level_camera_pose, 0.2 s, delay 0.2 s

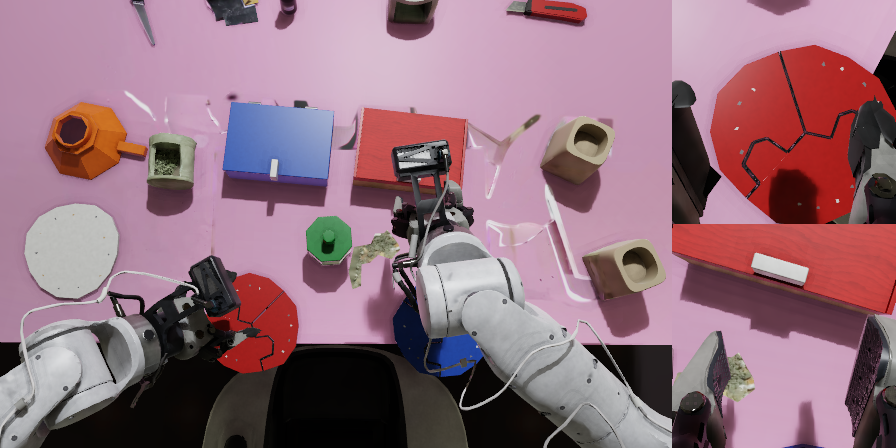R 124 812 179, -7 78 62, 99 -3 15, 64. L -137 829 28, 65 69 32, 48 -5 -88, 70. Camera 925, 0 98 17, 100 0 0
R531703295493578562599497515064 L466707257565569532548495412070

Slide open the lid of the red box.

R530703301501578563600498500064 L466706255565569532548495412070
